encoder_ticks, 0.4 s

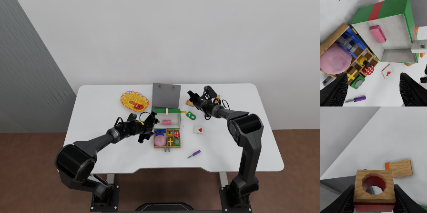R joints 21 111 -64 68 -6 -7, 483 -149 115, 72 17 -68, -42 -68 -61, 36. L joints -33 83 -42 -33 15 -59, 286 74 153, 43 -44 -79, 67 -43 61, 60. Camera -156 42 1027, 54 0 -84, 1 -100 0
2288,3308,1319,2824,1978,1963,36,1677,2992,1575,1675,2220,1373,60

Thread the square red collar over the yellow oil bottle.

2227,3151,1395,2900,2328,2247,23,1589,2957,1634,2089,1854,1247,62
